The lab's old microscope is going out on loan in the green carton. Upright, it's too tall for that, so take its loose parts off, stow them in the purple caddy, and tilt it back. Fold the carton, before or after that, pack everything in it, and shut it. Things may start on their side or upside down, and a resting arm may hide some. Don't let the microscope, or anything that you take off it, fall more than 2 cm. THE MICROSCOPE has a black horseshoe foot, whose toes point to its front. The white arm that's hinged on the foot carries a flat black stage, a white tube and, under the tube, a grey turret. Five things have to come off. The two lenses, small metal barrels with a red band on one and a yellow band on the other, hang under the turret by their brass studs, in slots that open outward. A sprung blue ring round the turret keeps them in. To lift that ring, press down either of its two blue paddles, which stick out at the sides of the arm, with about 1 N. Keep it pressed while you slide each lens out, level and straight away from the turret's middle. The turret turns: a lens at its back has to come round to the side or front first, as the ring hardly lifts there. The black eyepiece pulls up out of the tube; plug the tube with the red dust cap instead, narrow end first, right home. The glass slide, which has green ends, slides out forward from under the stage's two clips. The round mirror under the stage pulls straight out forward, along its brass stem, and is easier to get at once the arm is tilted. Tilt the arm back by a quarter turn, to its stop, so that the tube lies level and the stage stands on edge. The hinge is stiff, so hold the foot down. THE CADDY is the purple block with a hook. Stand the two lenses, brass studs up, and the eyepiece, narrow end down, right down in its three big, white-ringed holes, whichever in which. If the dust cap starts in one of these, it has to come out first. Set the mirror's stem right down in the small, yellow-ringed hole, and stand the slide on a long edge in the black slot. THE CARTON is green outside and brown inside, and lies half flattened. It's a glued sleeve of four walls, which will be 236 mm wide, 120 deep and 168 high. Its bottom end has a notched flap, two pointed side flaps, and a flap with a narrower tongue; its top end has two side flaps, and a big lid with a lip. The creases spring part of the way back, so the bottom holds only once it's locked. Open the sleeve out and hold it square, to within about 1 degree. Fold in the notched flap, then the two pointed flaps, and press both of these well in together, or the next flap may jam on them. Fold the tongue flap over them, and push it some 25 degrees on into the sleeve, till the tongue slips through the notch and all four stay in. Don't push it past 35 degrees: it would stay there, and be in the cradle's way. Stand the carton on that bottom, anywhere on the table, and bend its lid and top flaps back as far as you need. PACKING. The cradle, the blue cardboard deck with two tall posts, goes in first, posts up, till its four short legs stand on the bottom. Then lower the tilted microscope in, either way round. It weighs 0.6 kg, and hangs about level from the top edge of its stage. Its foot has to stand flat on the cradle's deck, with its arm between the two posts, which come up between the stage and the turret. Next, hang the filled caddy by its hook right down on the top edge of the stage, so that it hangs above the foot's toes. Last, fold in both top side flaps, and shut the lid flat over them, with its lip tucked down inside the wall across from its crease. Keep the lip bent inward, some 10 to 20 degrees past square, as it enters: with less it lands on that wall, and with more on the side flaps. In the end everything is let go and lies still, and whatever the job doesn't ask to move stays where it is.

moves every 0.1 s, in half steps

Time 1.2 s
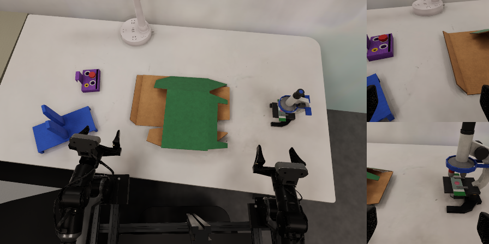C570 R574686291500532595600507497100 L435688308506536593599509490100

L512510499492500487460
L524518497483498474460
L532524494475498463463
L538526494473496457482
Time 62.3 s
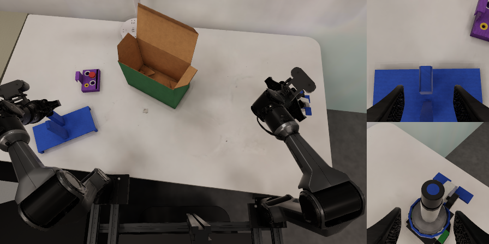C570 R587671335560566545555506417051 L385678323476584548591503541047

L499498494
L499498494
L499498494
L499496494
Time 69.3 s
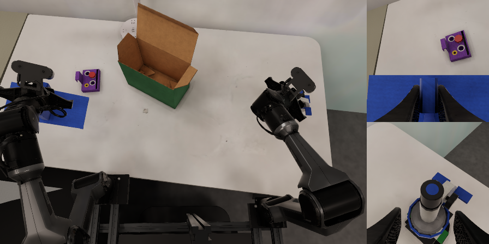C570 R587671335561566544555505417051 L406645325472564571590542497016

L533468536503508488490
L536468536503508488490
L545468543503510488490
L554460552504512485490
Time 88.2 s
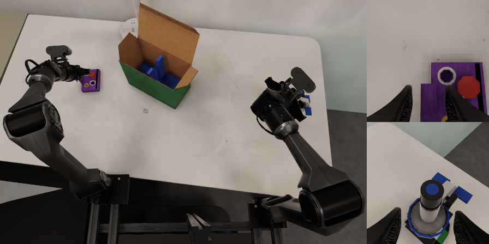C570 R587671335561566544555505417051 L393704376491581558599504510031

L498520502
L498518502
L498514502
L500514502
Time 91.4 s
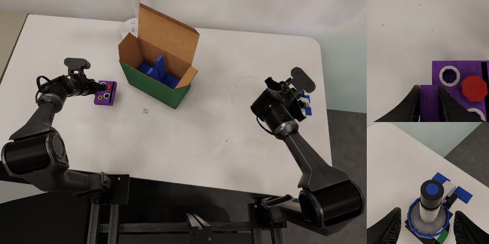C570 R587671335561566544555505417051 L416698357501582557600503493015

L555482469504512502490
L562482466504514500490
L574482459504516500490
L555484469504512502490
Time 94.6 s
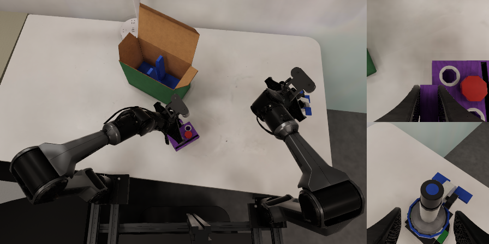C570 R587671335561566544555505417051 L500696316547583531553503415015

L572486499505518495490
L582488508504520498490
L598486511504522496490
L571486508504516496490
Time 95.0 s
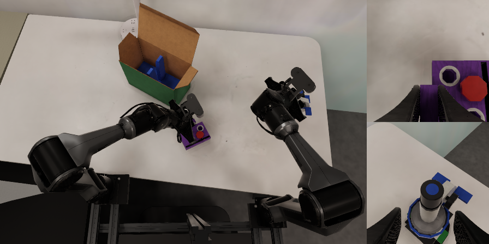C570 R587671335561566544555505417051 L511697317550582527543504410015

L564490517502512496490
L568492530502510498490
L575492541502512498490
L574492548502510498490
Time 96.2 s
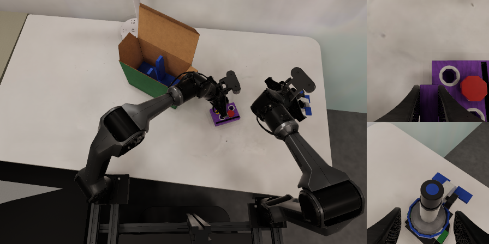C570 R587671335561566544555505417051 L543701342554581521530504405015

L554494550500506498490
L545500539
L536502530
L525498521
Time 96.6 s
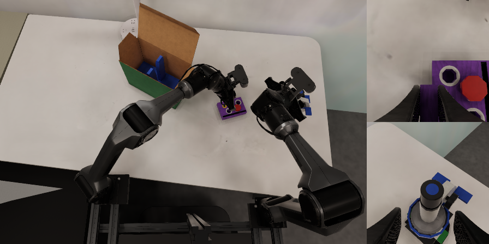C570 R587671335561566544555505417051 L550705349555582519528503404015

L516500512
L507500507
L504502504
L504500504
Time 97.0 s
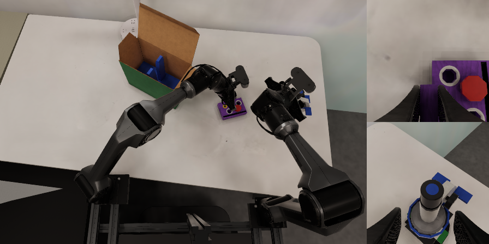C570 R587671335561566544555505417051 L551707350554582518528503404015

L505500505
L504502504
L504504504
L504500504
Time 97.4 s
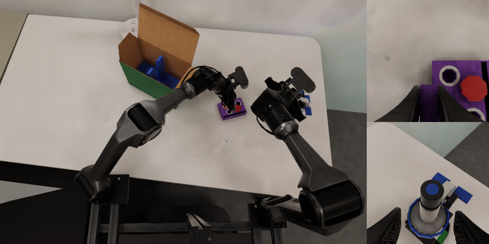C570 R587671335561566544555505417051 L551709350555582519528503404015

L504498502
hold
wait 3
L502498500502502500514
L500498500502502500513
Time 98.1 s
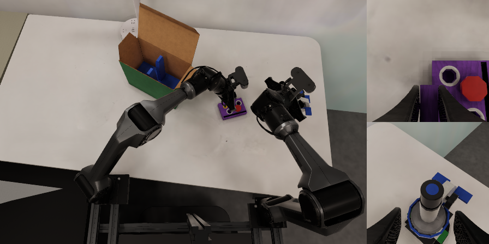C570 R587671335561566544555505417051 L552709351555581519528504404021

L500498500502502500510
hold
hold
hold
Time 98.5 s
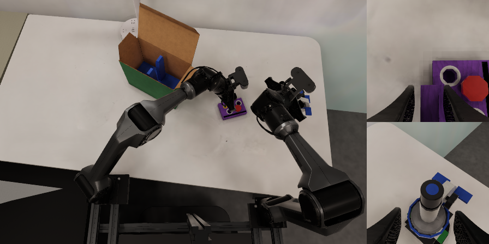C570 R587671335561566544555505417051 L552709351555581519527504404026

L494470497500496498517
L489444495502494498517
L483448494509482491508
L475462491517472488500
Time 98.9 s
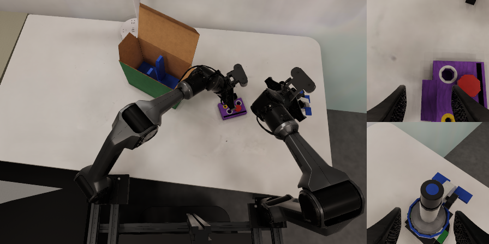C570 R587671335561566544555505417051 L549704350556579524534505406043

L469480474522470479500
L471486455523474471500
L482484436518484464500
L496480430513494460500
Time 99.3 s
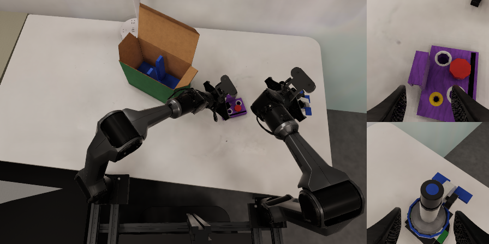C570 R587671335561566544555505417051 L544704342561568540547508412043

L505478437510500465500
L522488463507500473500
L535498486504500479500
L538502500502502484500
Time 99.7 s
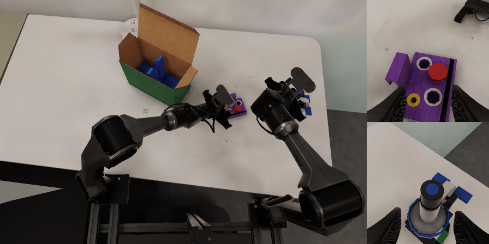C570 R587671335561566544555505417051 L546704336569557543550505414043

L534512500503504490500
L530512498503504492500
L530504498503502492500
L530500500503502492500
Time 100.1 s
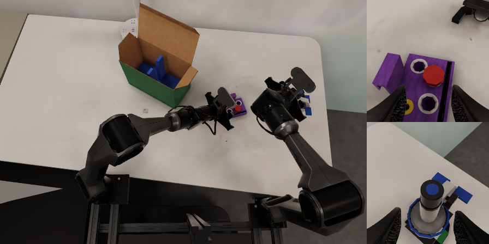C570 R587671335561566544555505417051 L549707336572555543550503413043

L528498501503502494500
L528500501503502494500
L524498499503502494500
L520496500504502496500
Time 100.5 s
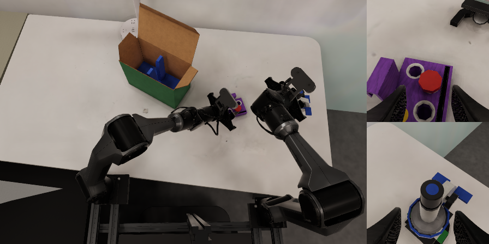C570 R587671335561566544555505417051 L551709336573553543549503413043

L516494500
L514492500
L512490499
L512492499
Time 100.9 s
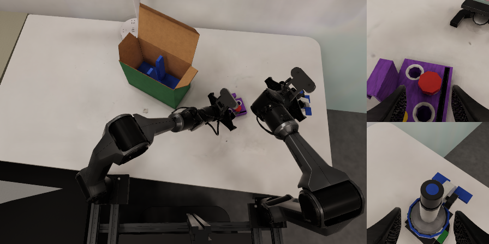C570 R587671335561566544555505417051 L552709336573553543549503413043

L512492499
L512492499
L512492499
L512492499
L510492499
L508494499
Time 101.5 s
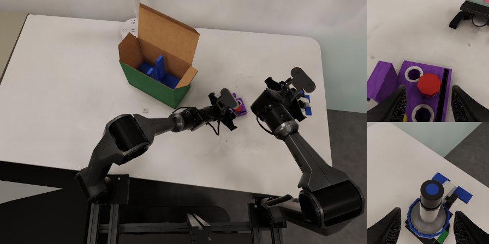C570 R587671335561566544555505417051 L552708336573552543549503413043

L508494499
L508496499
L508494497
L506496497
L506496497
L506496499
L506496499
L506496499
L506496499
L506496499
L506496499
L504496500
L504496498
L504498498
L515506504
L521514510
L523516509
L521516508
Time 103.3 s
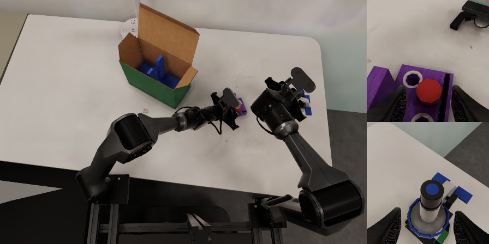C570 R587671335561566544555505417051 L555710338573552543549503413043

L519512508
L517510506
L515508506
L513506505
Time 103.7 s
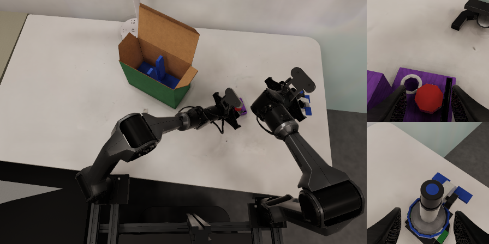C570 R587671335561566544555505417051 L557713339574552543549503413043

L513506505
L513508505
L508506503
L506504499
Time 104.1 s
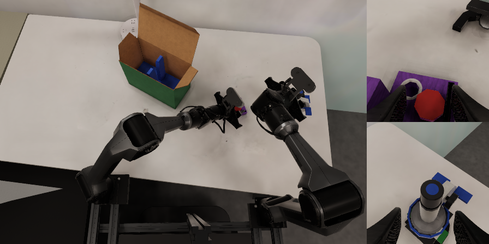C570 R587671335561566544555505417051 L559714340574552543549503413043

L504502498
hold
L502502498498500500460
L502502498498500500460
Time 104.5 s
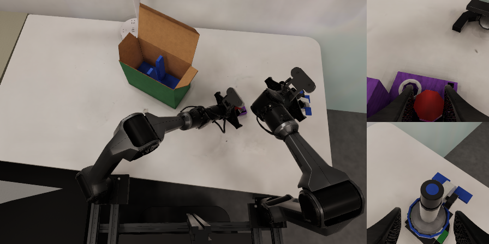C570 R587671335561566544555505417051 L559714340574551543549503413028

L502502498498500500472
L502502498500500500473
L502502498500500500473
L502502498500500502473
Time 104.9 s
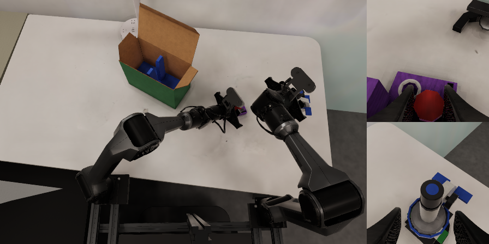C570 R587671335561566544555505417051 L559714340574551544550502413027

hold
hold
hold
hold
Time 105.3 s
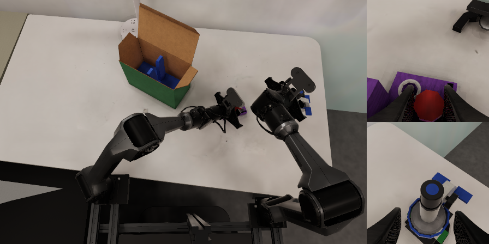C570 R587671335561566544555505417051 L559714340574551544550503413027

R511506505 L500490498
R521512510 L500478498
R530520517 L500466496
R532524518500500498500 L500452498
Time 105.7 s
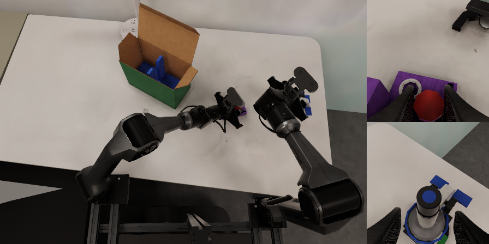C570 R590672335561566543554506416051 L559713340573553543550503413027

R528522517 L484438484498502502490
R524518513 L466428470497502508490
R517514508 L464442468495502509490
R513512507 L455454461493504513490
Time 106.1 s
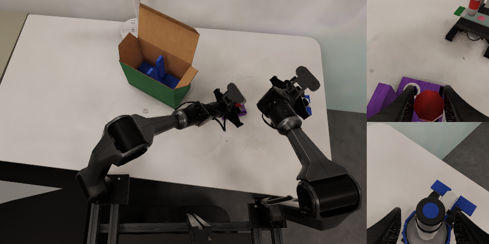C570 R593675338561566544554505416051 L556701336572555542549502413027

R511510505 L448462452494504515490
R511508505 L446464450494504517490
R508508503 L442460452493502513490
R506506501 L436458455495502511490
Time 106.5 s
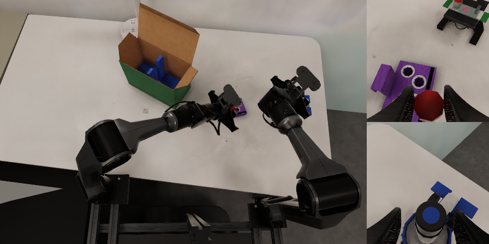C570 R594676338561566544554505416051 L548694329569562538547502412027

R506506501 L433462460495500511490
R506506499500500500460 L429464462499500506490
R504506500500500500460 L425464465
R504504500500500498463 L422464467500498500490
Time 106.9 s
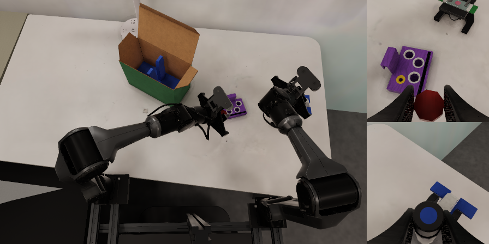C570 R595676338561566544554505416026 L537687322567564537547502412027

R504504500500500498474 L420464469502496500490
R502504502500500500474 L418464471502496498490
R502504502500500500474 L418464473502494496490
R502504502 L415464482504494498490
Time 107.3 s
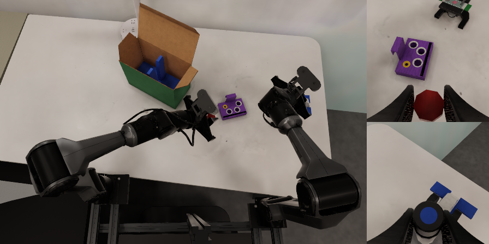C570 R595676338561566544554505416026 L527680317568562539548503412027

R502504502 L414464486502492498490
R504504502 L414466490502490498490
R502504502 L416468506502486498490
R502504502 L416470520502480498490
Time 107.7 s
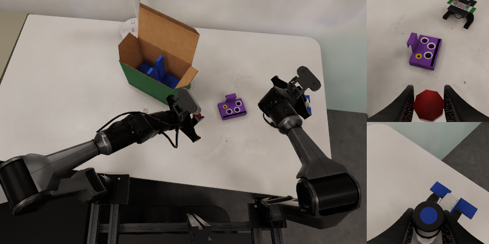C570 R595676338561566544554505416026 L513672316568559544553503415027

R502504500 L415472530502478498490
R502504500 L418476542502474498490
R502504502 L424480551502472500490
R502504502 L426482559500472500490
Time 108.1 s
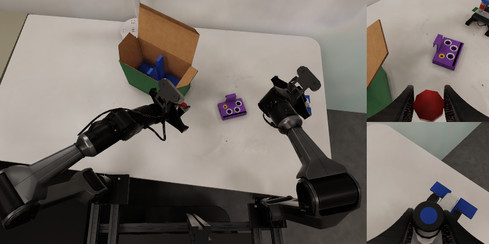C570 R595676338561566544554505416026 L502667323562557554564502423027

R502504500 L448490540500480500490
R502504502 L448484540502480500490
R502504502 L443476543504476498490
R502504502 L430472553506472497490
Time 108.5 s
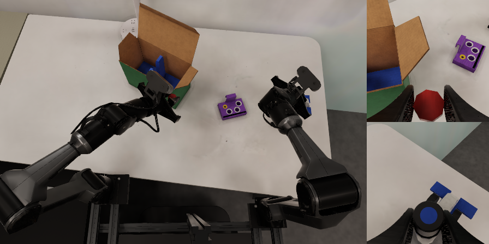C570 R595676338561566544554505416026 L494666330555557561573502432027

R502504500 L422470554506470497490
R502504502 L420470552506470497490
R502504500 L423470545506470497490
R502504500 L441478533504478498490
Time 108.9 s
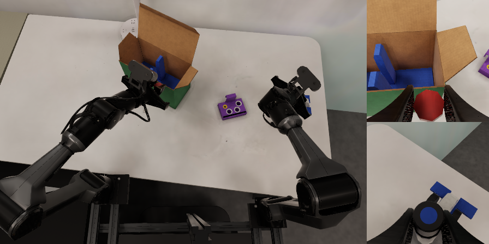C570 R595676338562566544554505416026 L483662338546555570583502444027

R502504500 L449480526504482500490
R502504500 L452482522504484500490
R502504500 L456482517504484500490
R502504500 L459482515504486500490
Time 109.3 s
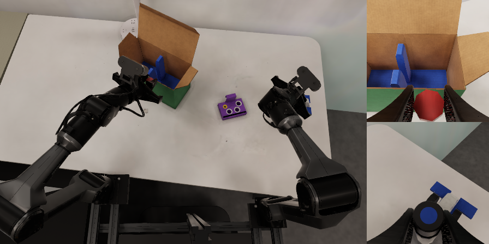C570 R595676338562565544554505416026 L476660341540554574587502452027

R504504500 L465484514504488500490
R502504500 L469486512504490500490
R502504498 L473488511502492500490
R502502498 L475488509502492500490
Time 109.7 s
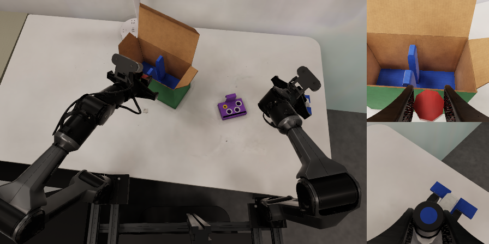C570 R595676338562565544554505416026 L473659343537554576590502456027

R502502500 L475488509504492502490
R502504500 L477490509504492500490
R502504498 L481490506502494500490
R502502500 L486492504
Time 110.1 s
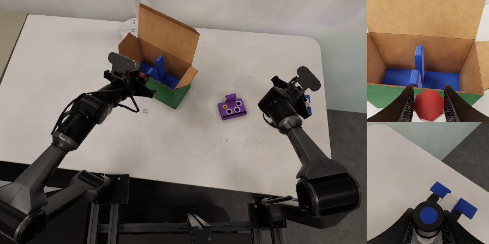C570 R595676338562565544554505416026 L471658344535553577591502458027

R502502500 L490492501
R502504498 L492492501
R502504498 L492492501
R502502498 L492492503
R502504500 L492494503
R502504500 L492494501
R502502498 L492494501
R502502498 L492494501
R502504500 L492494501
R502504500 L492494501
R502502498 L492494501
R502502498 L494496501
